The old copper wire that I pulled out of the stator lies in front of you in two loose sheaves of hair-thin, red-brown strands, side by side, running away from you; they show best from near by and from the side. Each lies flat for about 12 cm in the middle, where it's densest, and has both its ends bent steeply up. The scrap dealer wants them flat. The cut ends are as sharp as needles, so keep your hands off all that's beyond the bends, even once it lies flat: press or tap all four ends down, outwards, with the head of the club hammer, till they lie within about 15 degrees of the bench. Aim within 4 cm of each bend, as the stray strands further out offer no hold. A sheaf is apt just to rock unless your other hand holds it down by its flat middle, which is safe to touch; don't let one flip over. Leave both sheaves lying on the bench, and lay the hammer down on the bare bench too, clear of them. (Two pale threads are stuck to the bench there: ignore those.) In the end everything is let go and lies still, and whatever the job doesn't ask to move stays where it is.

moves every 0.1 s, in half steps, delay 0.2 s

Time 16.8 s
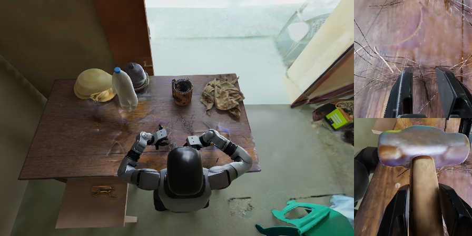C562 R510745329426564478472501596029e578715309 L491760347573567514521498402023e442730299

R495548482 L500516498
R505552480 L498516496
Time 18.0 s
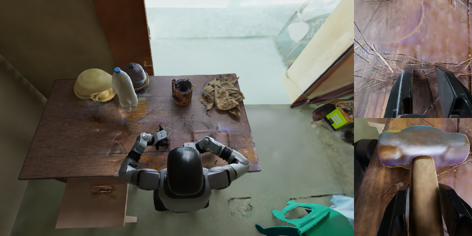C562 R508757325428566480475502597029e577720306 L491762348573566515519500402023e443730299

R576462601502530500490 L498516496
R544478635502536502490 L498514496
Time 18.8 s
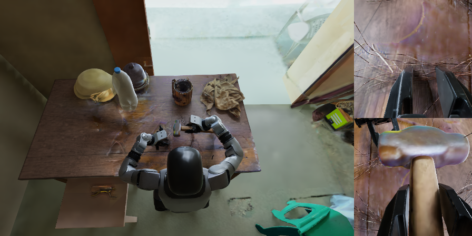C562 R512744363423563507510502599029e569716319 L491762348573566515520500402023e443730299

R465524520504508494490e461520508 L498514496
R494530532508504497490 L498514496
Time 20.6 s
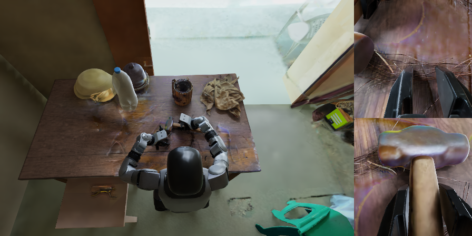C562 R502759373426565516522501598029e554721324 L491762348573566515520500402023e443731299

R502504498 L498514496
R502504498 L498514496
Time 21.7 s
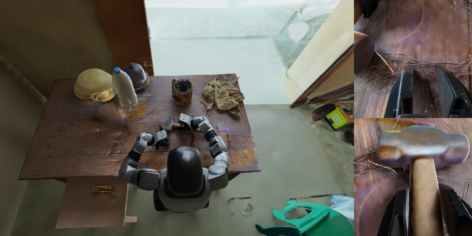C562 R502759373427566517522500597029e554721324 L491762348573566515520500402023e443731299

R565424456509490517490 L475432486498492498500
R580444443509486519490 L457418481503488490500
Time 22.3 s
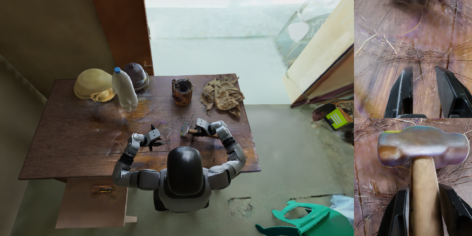C562 R525754361429570512524507597029e574719312 L483751344572566520528498404023e437726293

R605454450517488517490 L384420471517466483500
R615460451515492515490 L384426469515466485500
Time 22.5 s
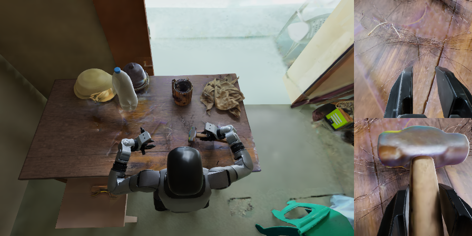C562 R536753354427568511521507597029e580717304 L473746340573562528538497408023e434724283

R613468457515494513490 L405440476513472487500
R609480457515494511490 L423454479509478489500e496472462
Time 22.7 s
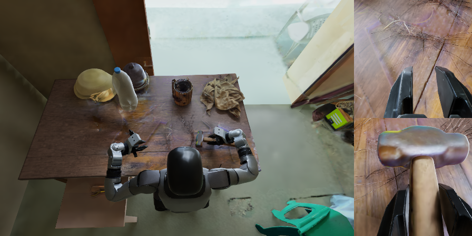C562 R548752346424565508517507598029e584715297 L461738336572556540550498413023e434722275

R576506477515498509490 L457476487504486492500e494472474
R549530489512500507490 L480488493502494496500
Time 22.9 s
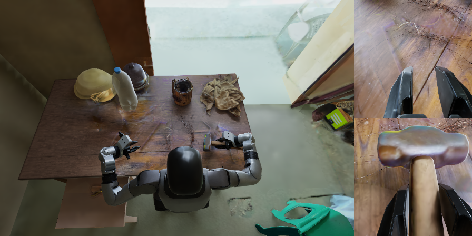C562 R558752341422563507514507599029e585714293 L453733334571552548557499418023e434721271

R522538501508502504490 L494494500
R514536501506502502490 L496500500
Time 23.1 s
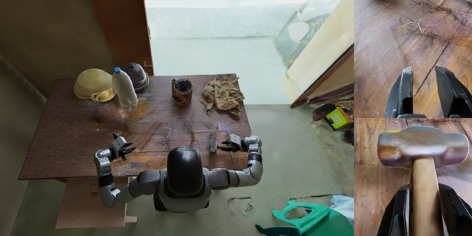C562 R564753338421561507513504599029e585715293 L449732332570550551559499419023e433718268

R508526502506504502490 L496504498e495480492
R508518506506504502490 L496504498e495476490
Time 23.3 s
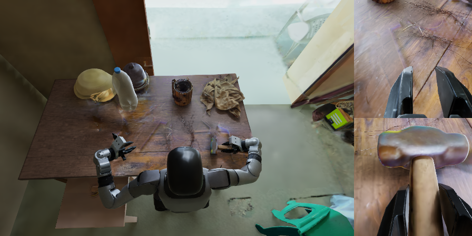C562 R565757338421561507512504599029e584715296 L449731333570549551559500419023e433718268

R508508506504506502490
R508506502500506502490
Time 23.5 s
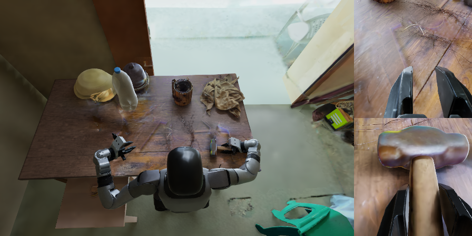C562 R565760337420560507511502599029e583717298 L449731332570550551559500420023e433717268

R508504498498506502490
R510504499498506500490
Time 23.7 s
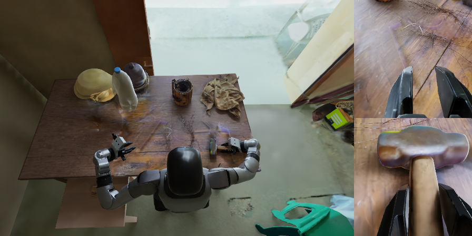C562 R565761338420559508510501599029e582717299 L449731332570549551559499420023e433716267

R510502499498506500490
R510502497498506500490
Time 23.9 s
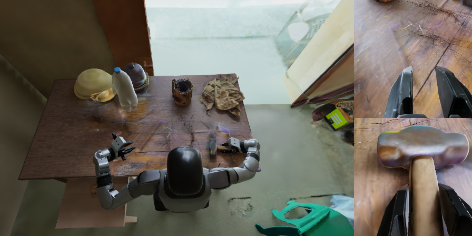C562 R564761338420559508510501599029e582717300 L449731332570549552559499420023e433716267

R508502498498506500490
R508502498
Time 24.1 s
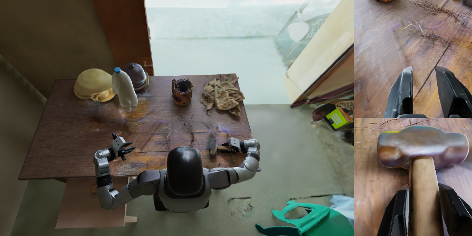C562 R565761338420559508510500600029e582717300 L449731332570549552560499420023e433716267

R506502498
R504502498
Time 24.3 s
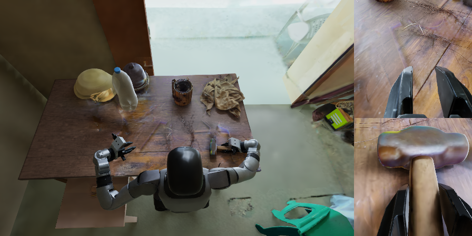C562 R565761338420559509511500599029e582717300 L449731332570549552560499420023e433715267

hold
hold
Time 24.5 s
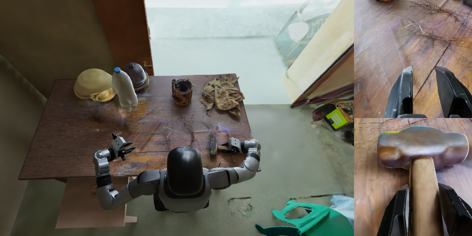C562 R565761338420559509512500599029e582717300 L449731332570549552560499420023e433715267

hold
R500500498498500500523
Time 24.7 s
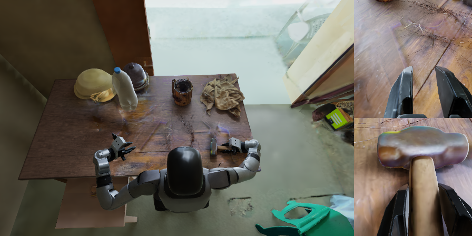C562 R565761338420559510512500599029e582717300 L449731332570549552560499420023e433715267

R500500498498500500523
R500502496500498498518
R498502496
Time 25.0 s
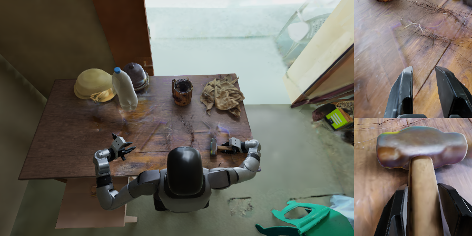C562 R566761338420559510514501599040e582717300 L449731332570549552560499420023e433715267

R498502498
hold
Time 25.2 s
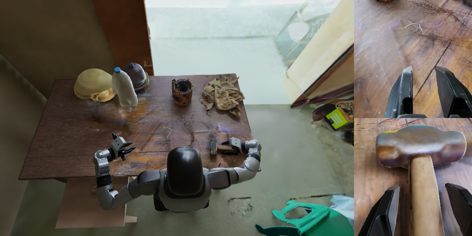C562 R566761338420559511515502599050e582717299 L449731332570549552560499420023e433715267

hold
R496474500
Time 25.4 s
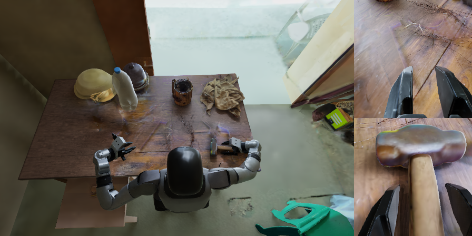C562 R566761338420559511514501599050e582717299 L449731332570549552560499420023e433715267

R498450500
R502422502
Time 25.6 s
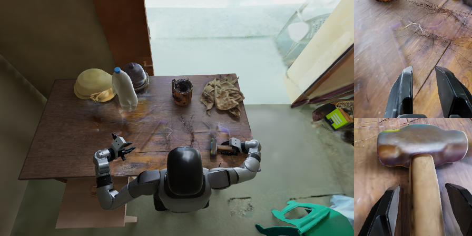C562 R566761338420560510513501599050e583716299 L449731332570549552560499420023e433715267

R505406510504502506500
R517394509504502506500
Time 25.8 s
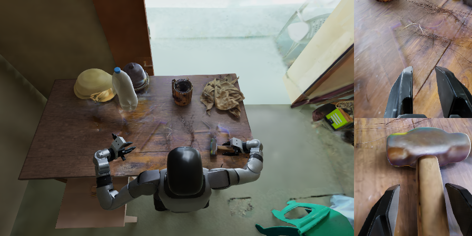C562 R567759336421561508512503599050e585714297 L449731332570549552560499420023e433715267

R526388506504500506500
R524404503504500504500
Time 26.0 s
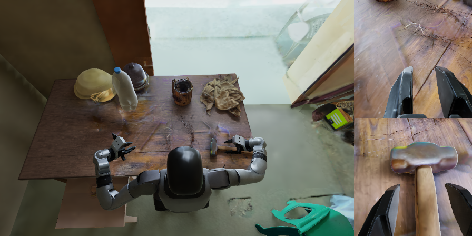C562 R568749337421561509513503599050e587707295 L449731332570549552560499420023e433715267

R514430497504506504500
R506472492498506506500
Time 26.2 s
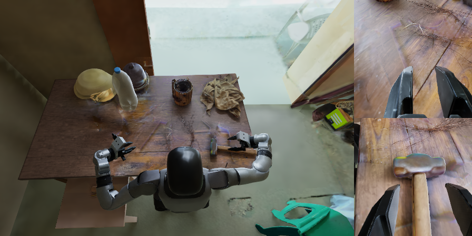C562 R570741338422561509513501599050e588701295 L449731332570549552560499420023e433715267

R504488496e498480504
R502492504
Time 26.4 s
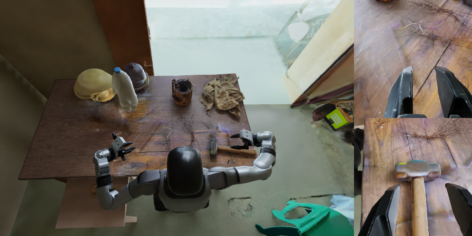C562 R572734337422561511514500599050e588693295 L449731332570549552560499420023e433715267

R506496500
R506500498
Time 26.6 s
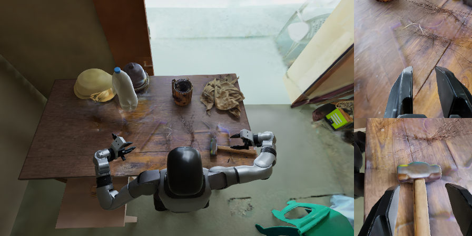C562 R571733337421560511514501599050e588692295 L449731332570549552560499420023e433715267

R506494504
R504492506
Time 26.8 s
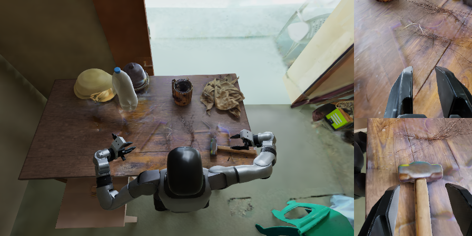C562 R572733337421560510514502599050e588691296 L449731332570549552560499420023e433715267

R504496504
hold
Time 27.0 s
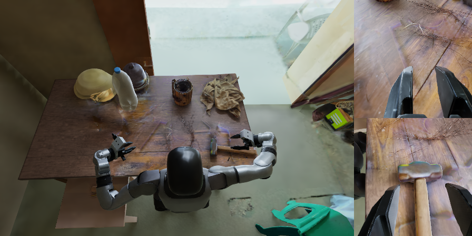C562 R572733337421560511515501599050e588691296 L449731332570549552560499420023e433715267

hold
hold
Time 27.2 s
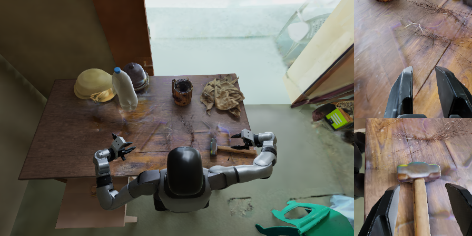C562 R572732337421560511515501599050e588691296 L449731332570549552560499420023e433715267

hold
hold
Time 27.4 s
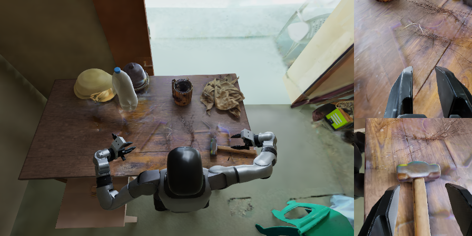C562 R572733337421560512515501599050e588691296 L449731332570549552560499420023e433715267

hold
hold
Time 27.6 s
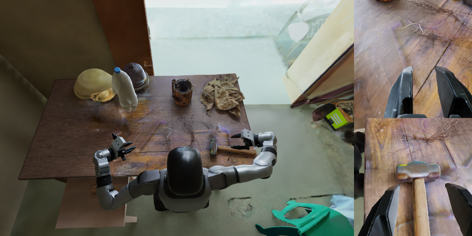C562 R572732337421560512515501599050e588691296 L449731332570549552560499420023e433715267

hold
hold
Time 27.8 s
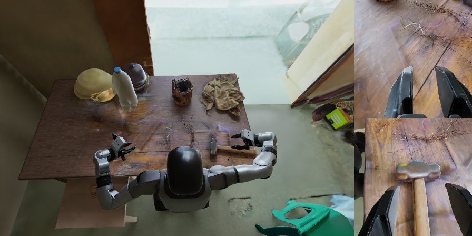C562 R572732337421560512515501599050e588691296 L449731332570549552560499420023e433715267

hold
hold
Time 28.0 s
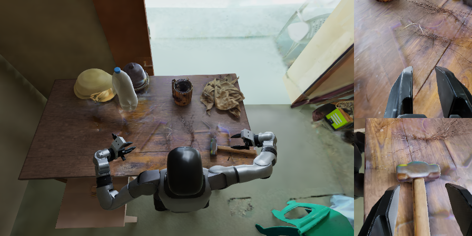C562 R572732337421560512515501599050e588691296 L449731332570549552560499420023e433715267

hold
hold
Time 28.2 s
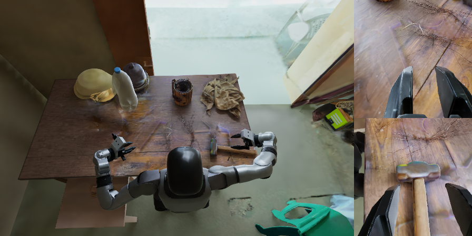C562 R572732337421560512515501599050e588691296 L449731332570549552560499420023e433715267

hold
hold
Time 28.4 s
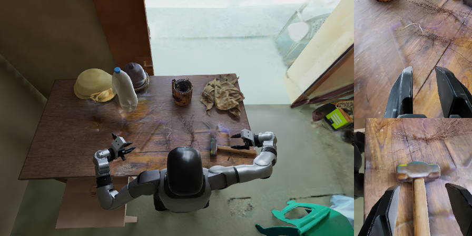C562 R572732337421560512515501599050e588691296 L449731332570549552560499420023e433715267

done
